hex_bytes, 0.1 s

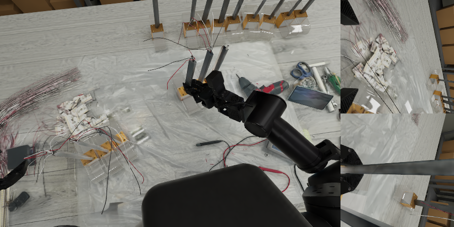R 72 712 334, -60 54 60, 71 0 71, 13. L -526 640 43, 30 59 75, 93 1 -38, 103. Camera 838, 0 96 28, 100 0 0

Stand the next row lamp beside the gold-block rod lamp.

800800800800800800A4D800800800800800800000
